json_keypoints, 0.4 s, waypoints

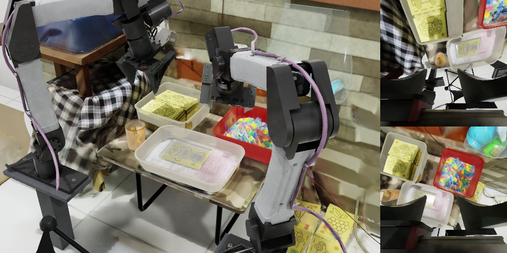R 297 -73 178, 72 21 -66, 29 -96 1, 86. L 254 162 199, 32 -9 -94, -19 -98 3, 86. Camera -569 -419 721, 74 39 -55, 48 -88 1
{"right": {"points": [209.9, -98.6, 256.4, 281.7, -22.2, 177.4, 312.0, -124.2, 178.0]}, "left": {"points": [215.4, 172.5, 312.4, 244.4, 109.5, 200.9, 264.3, 214.0, 197.9]}}

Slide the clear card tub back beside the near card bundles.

{"right": {"points": [204.7, -100.9, 258.2, 276.4, -24.3, 179.3, 306.9, -126.7, 179.9]}, "left": {"points": [205.4, 172.5, 304.2, 231.1, 114.4, 189.2, 249.5, 219.8, 189.8]}}
